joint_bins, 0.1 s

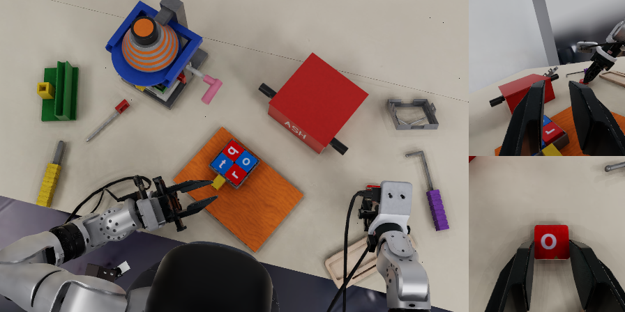R joints -2 -60 -3 -15 62 43 -6, 274 -256 14, 70 10 -71, 15 -99 0, 29. L joints -16 55 -54 -1 -21 -55 5, 205 41 117, 46 -85 25, -82 -51 -26, 21. Camera 85 -28 911, 23 5 -97, 21 -98 0

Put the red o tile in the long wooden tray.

129 125 122 124 134 134 126 54 128 128 128 128 128 128 128 66
